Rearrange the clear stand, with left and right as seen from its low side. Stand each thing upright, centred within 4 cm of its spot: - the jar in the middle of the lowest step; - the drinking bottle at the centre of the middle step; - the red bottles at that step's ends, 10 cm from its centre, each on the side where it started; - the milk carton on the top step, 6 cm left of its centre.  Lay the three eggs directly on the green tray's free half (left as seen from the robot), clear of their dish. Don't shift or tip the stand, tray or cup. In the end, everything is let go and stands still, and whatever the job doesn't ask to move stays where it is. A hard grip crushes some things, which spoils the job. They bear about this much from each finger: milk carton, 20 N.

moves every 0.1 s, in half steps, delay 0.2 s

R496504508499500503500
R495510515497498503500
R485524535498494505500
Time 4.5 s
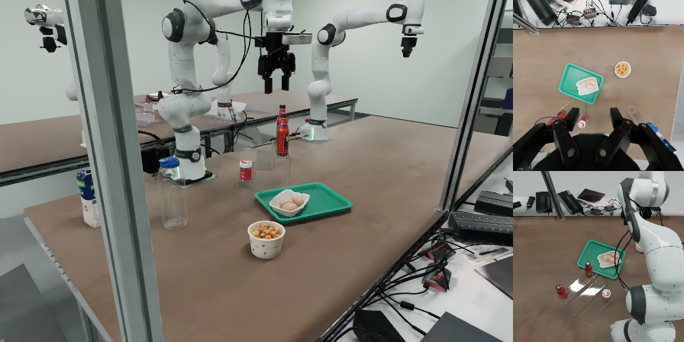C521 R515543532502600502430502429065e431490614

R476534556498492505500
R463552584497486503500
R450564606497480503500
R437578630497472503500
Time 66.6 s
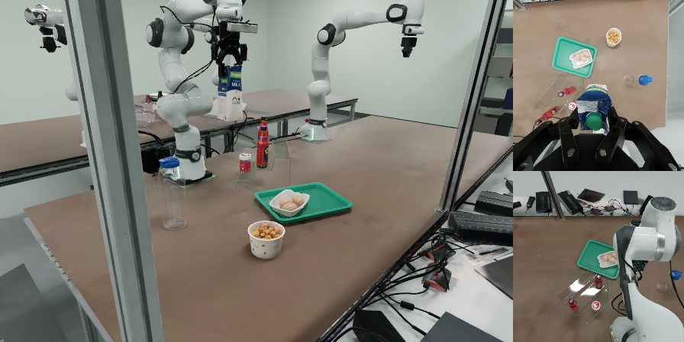C521 R475534578497600496425496434052e400497662

R648494628511444496500
R647500631511446496500
R646504634511446496500
R643514639511448496500
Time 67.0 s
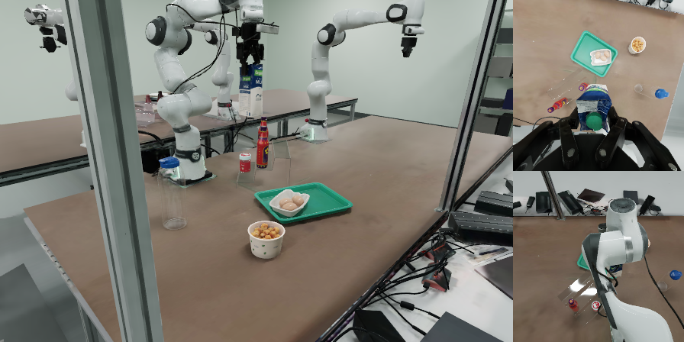C521 R494535598497600495443495418052e400497660

R641522644511450496500
R632540647511454496500
R624554648513458495500
R609576643513462495500
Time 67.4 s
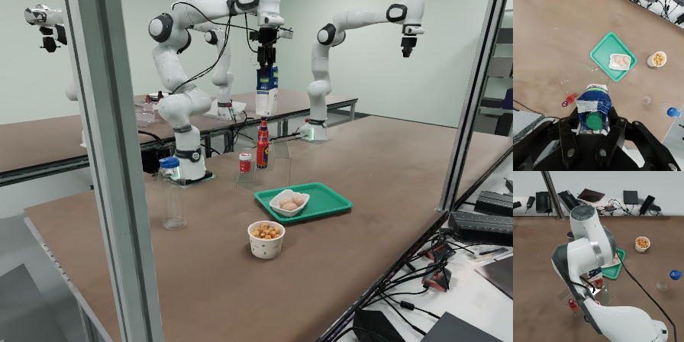C521 R510539619497600495465494407052e402495657

R595596635513464495500
R577612610513468495500
R561624588514472497500
R546616560514478497500
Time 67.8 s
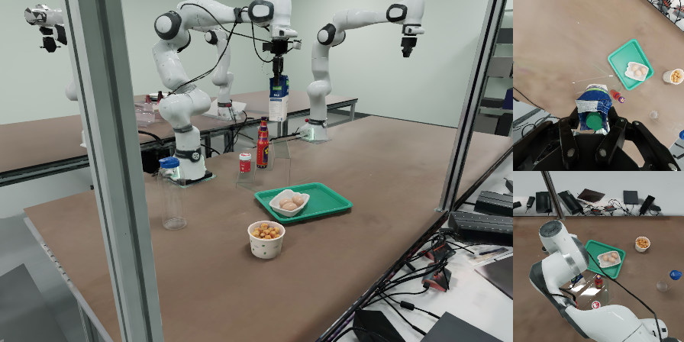C521 R522551639498600494482494402052e406493655

R534604541514482497500
R527582526513484495500
R525568521513484495500
R522550519512484493500
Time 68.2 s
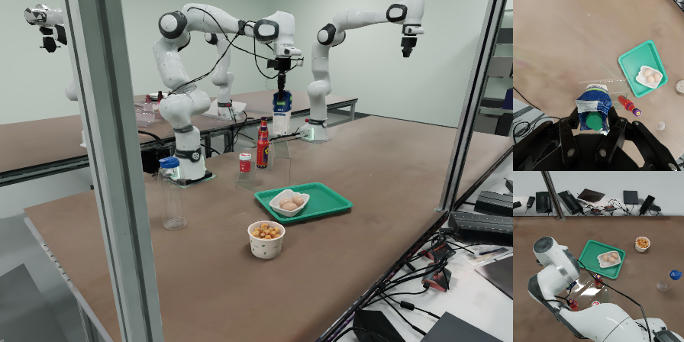C521 R526568646497600495491495401052e408492653

R522540519511486494500
R523530521511488494500
R523524521511490496500
R523520521513490495500
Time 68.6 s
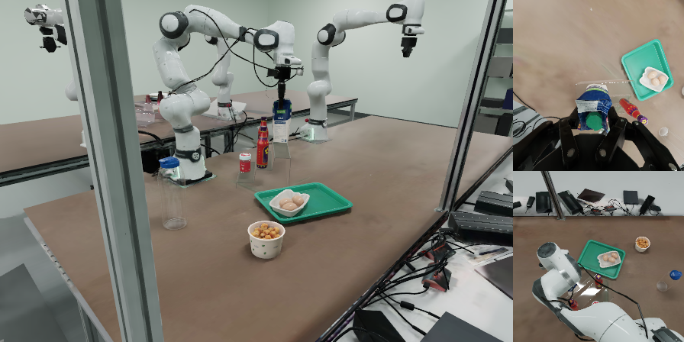C521 R526577646498600495494495400052e409492652

R523516521513490495500
R523514521513492495500
R524512523513492495500
R524510523511492496500
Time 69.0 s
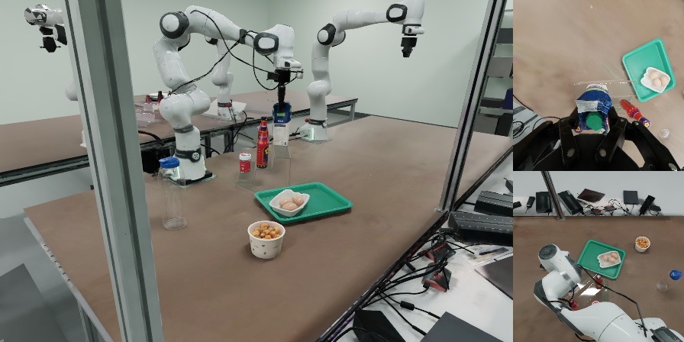C521 R526580646497600495495495400052e409492652

R524510523511492494500
R518506519511492494500
R514504514511492494500
R514500514511492496500
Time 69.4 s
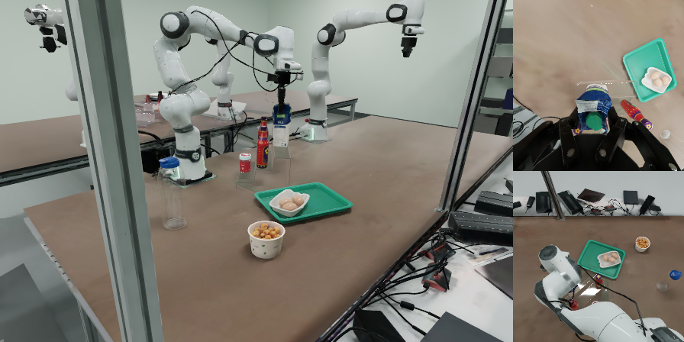C521 R526581646497600495495495400052e409492652

R514500514511492496500
R514500514511492496500
R514500514511492496500
R514500514511492496500
R514500514511494494500
R511498513507496495500
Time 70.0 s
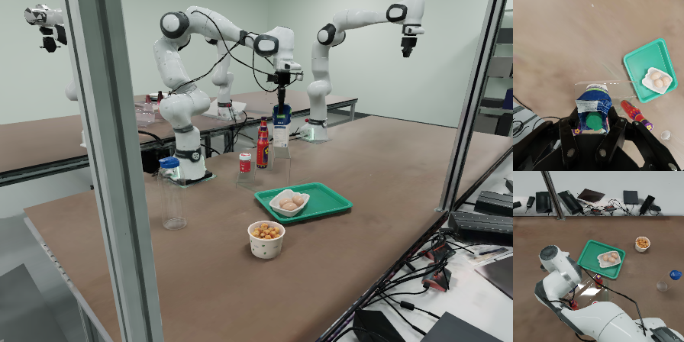C521 R526582646498600496496496400052e409492652

R507498508
R505498507
R506498504
R506498504
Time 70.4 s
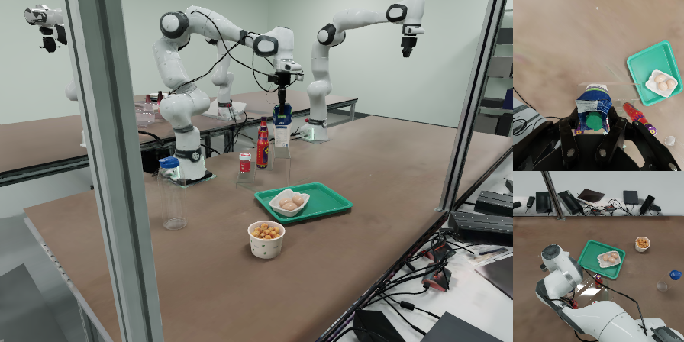C521 R527582648500600499498499400052e409492652

R506498504
R506498504
R506498504
R503498503
R503498503
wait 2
R503498501503500501513
R503498501503500501513
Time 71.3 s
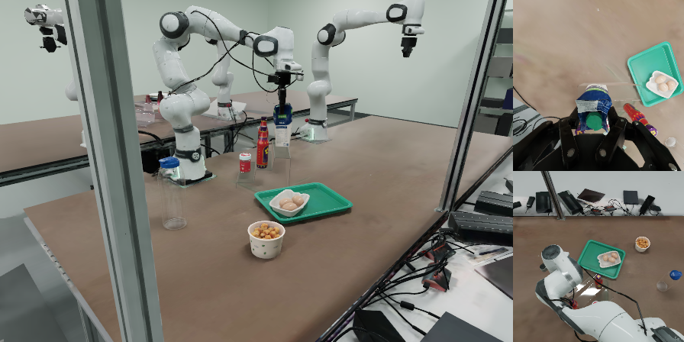C521 R528582648500600499498499400052e409492652

R503498501503500501512
hold
hold
hold
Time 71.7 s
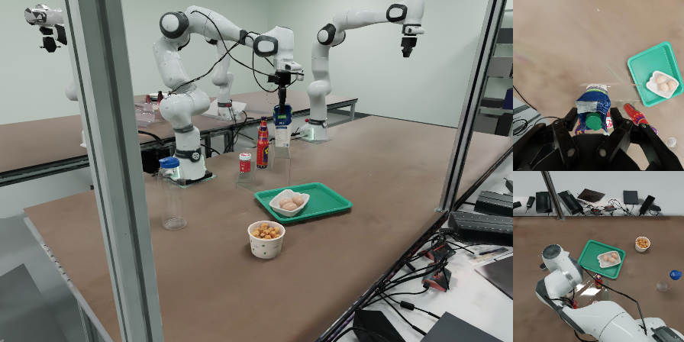C521 R528582648500600500498500400065e409492652

hold
hold
hold
hold
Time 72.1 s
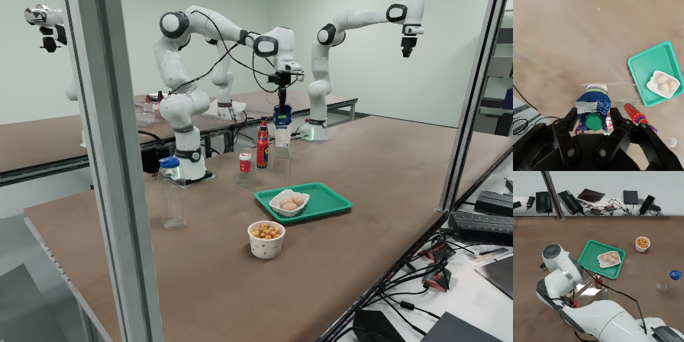C521 R528582648500600500498500400065e409492651

hold
R497488499
R496480500
R496452500
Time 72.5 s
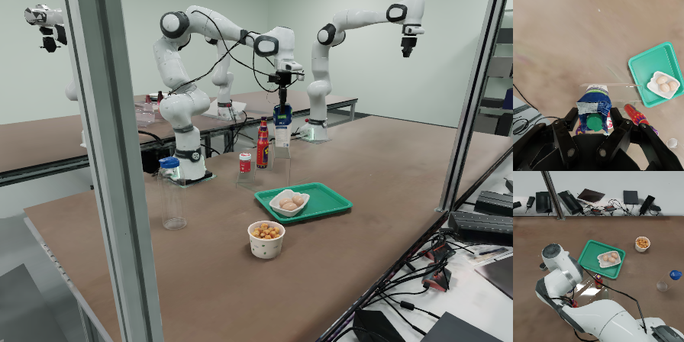C521 R528581648500600501498501400065e409492651

R493428498
R490418491498502501500
R485418482496506501500
R470432454494512502500
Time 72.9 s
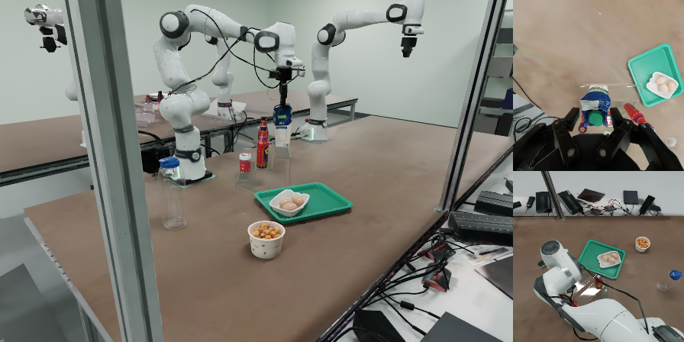C521 R529575649500600502498502400065e409491651

R456444429494516502500
R433460388493526503500
R415472359493534503500
R395488338492544501500
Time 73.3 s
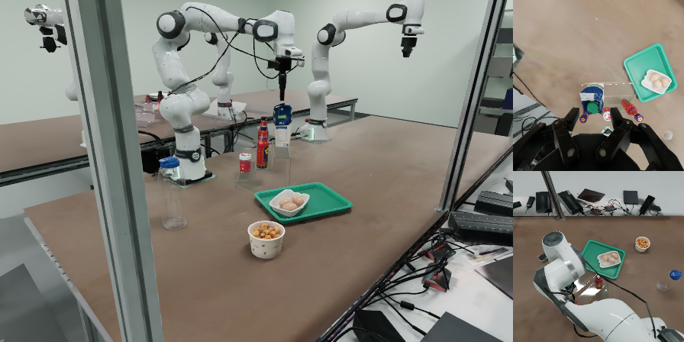C521 R527565644500600503493503400065e407492651

R381504331492550501500
R371514330492556501500
R364520335493560503500
R362524340493566503500
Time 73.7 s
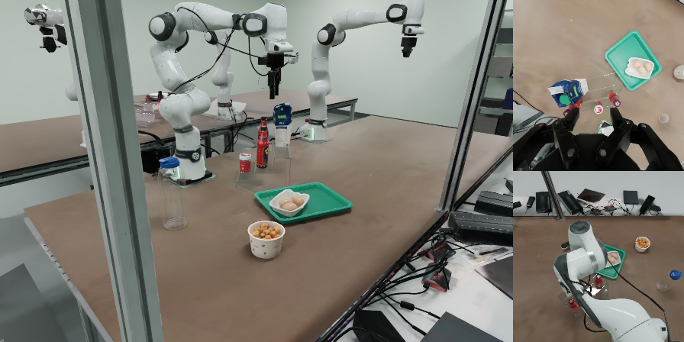C521 R516561621501600504472504404065e401494654

R359526345493570503500
R359528350493574505500
R358530352493576505500
R359530356493576505500
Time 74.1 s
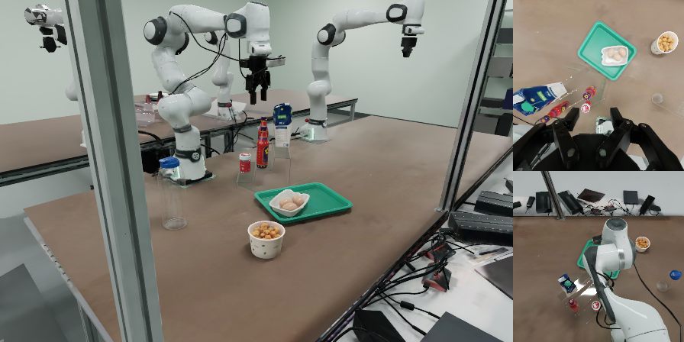C521 R498563596501600503445504417065e398497659

R361532357493576505500
R363534357493576505500
R364536359493576505500
R364538359493572505500
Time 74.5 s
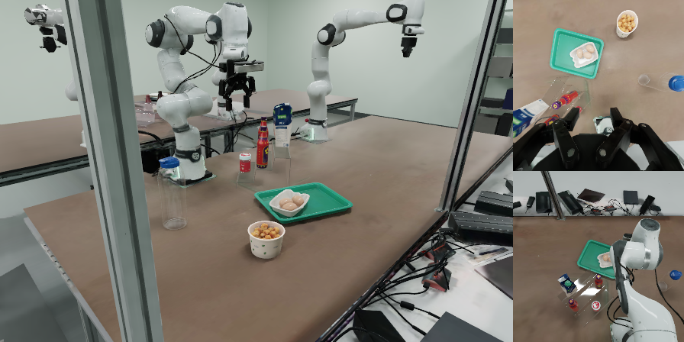C521 R478566574501600503419503442065e400498663

R365542360495570504500
R364546363496566506500
R362548364498564505500
R365552371498558507500
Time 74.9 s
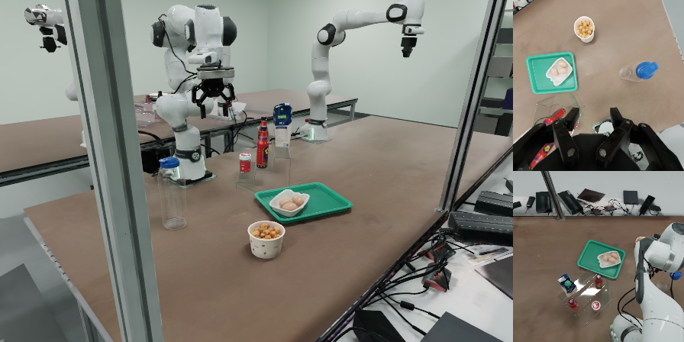C521 R458570553502600501404503473065e406496661

R368554376500552506500
R384558390502544506500
R397562402503536507500
R429568430503526507500
